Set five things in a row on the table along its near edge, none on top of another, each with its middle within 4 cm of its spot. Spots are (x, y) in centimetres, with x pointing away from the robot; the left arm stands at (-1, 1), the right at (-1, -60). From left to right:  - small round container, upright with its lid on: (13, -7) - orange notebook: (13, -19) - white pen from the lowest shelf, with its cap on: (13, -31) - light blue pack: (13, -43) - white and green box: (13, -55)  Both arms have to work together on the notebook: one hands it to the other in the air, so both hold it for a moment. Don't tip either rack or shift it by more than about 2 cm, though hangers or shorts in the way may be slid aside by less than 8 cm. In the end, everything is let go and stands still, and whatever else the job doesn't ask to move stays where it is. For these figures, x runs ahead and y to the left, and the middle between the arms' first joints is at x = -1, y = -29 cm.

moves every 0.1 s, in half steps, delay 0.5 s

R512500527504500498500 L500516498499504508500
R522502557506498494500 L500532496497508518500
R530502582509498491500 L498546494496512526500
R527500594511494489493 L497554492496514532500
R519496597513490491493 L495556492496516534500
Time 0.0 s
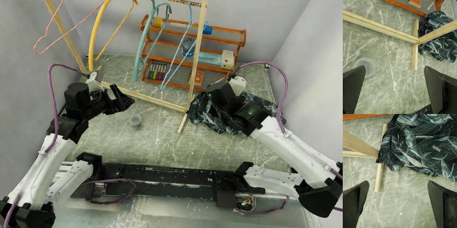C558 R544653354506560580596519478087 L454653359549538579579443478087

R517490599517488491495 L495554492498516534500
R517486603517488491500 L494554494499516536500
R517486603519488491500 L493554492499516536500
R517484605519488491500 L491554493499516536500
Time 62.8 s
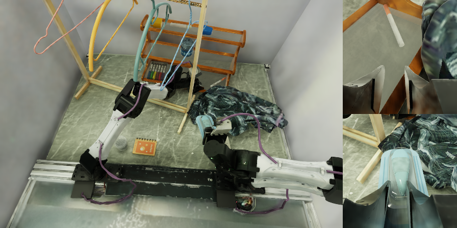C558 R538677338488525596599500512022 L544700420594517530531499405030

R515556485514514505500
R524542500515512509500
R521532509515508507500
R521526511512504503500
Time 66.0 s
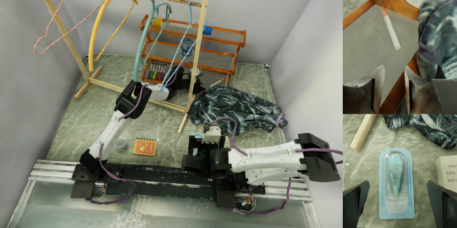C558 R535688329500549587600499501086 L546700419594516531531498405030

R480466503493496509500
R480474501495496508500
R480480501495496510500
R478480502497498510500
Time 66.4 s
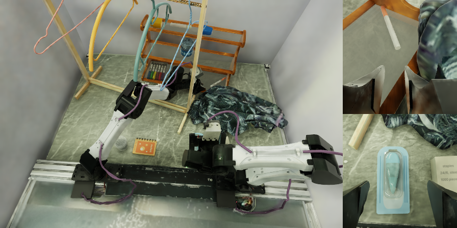C558 R536685329500553585600496502086 L546700419594516531531498405030

R476480504497498510500
R476480504499498512500
R478482504499498510500
R484490501499498508500
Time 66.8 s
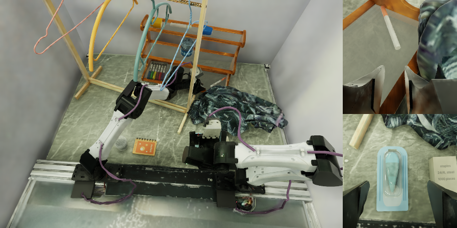C558 R536683329501556583600495503086 L546700419594516531531498405030

R488494501501498508500
R490496503
R494498502
hold
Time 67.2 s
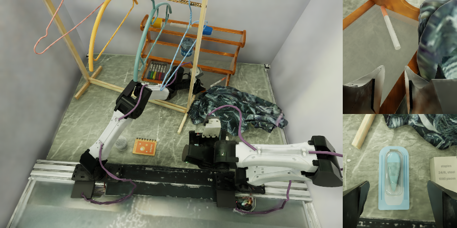C558 R535681329500557582600496503086 L546700419594516531531498405030

R502504500
R504504500
R504504500
R504504500
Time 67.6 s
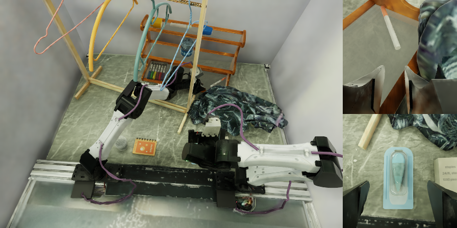C558 R533680329497557582600500504086 L546700419594516531531498405030

R504504500
R504504500
R504504500
R504504500
R504504500 L512500503
R504504500 L523500506500498500500
R504504500 L531498510
R504504500 L535498510500496502500
L532498504
L524498500
L522496502498498502500
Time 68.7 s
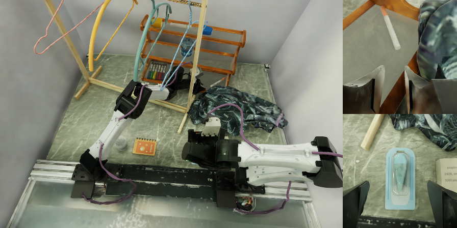C558 R533680329496556582600501505086 L546700419594516531531498405030

L520496505
L525496506498498500500
L526496504
L522494502
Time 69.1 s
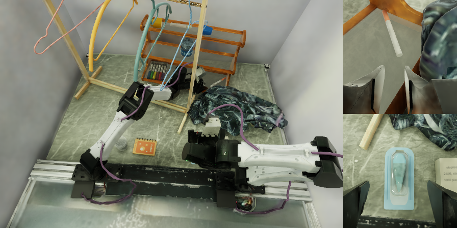C558 R533680329496557582600500505086 L550700420593516533533499406030

L516494499
L510494497
L510494497
L510494497
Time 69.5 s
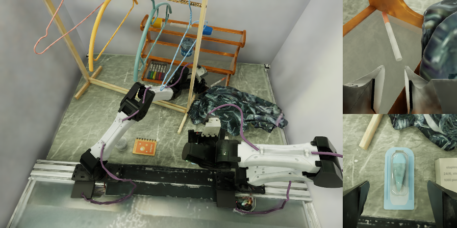C558 R533680329496557582600500505086 L552701421593516534534500406030

L510494497
L508494497
L506494500
L504494500
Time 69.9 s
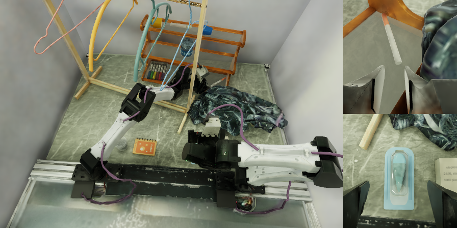C558 R533680329496557582600500505086 L553701421593516534534500406030

L502494502
L500494502
L500494502
L500494502
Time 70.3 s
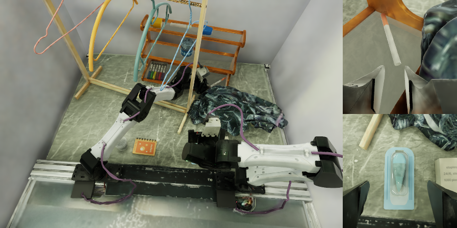C558 R533680329496557582600500505086 L554701421592517534535499406030

L500494502
L500494502
L500494502
L500496502
L500496502
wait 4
L508500503
L517500507
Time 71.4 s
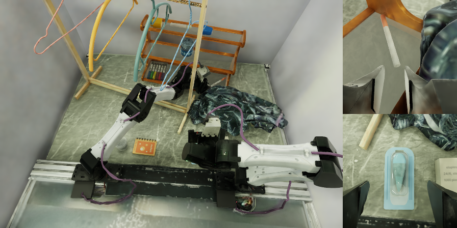C558 R533680329496557582600500505086 L554700421592517534535498406030

L525504508
L528510504
L528516502
L528520500494500504500
L518520499494498506500
L506520500494498506500
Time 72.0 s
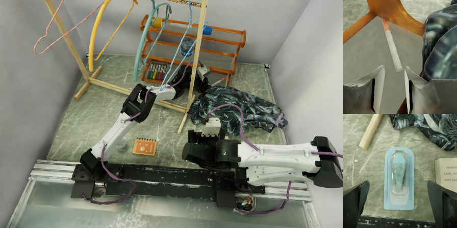C558 R533680329496557582600500505086 L556699423593515534535500406030

L498518498492498507500
L498510500496498504500
L490506499496498502470
L480506497498498502470
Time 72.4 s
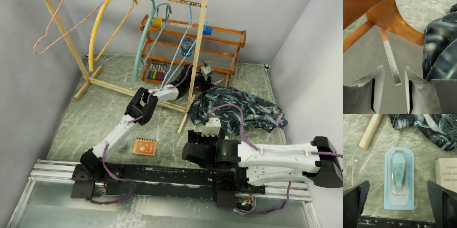C558 R533680329496557582600500505086 L561699424593513533533501406030

L482508495498498502483
L489508483494502504490
L499508480492504505492
L499508480492504507492
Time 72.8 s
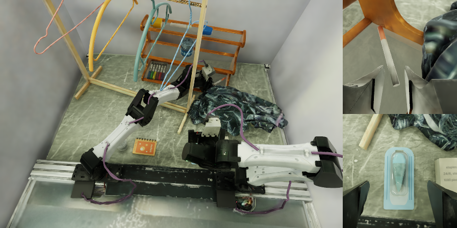C558 R533680329496557582600500505086 L561700424593515533533500406024

L499488480490504507492
L499468480490504507492
L484468477492504505492
L468470474494504504492
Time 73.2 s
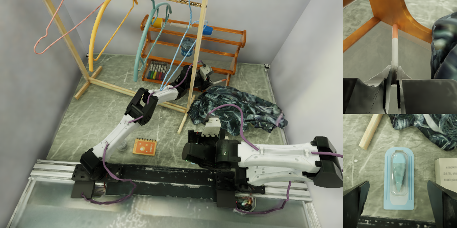C558 R533680329496557582600500505086 L559700426592513537537502407009

L456470471
L452472475
L453466481504504496492
L451462491504502496492
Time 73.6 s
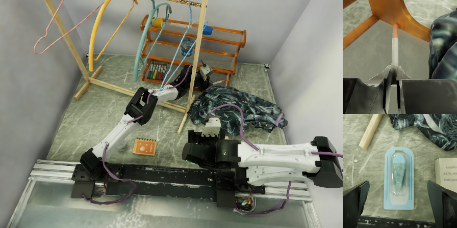C558 R533680329496557582600500505086 L558700425592515536536500407009

L460460499506502496492
L466438502506502496492
L472418502508502495492
L478420504508502495492
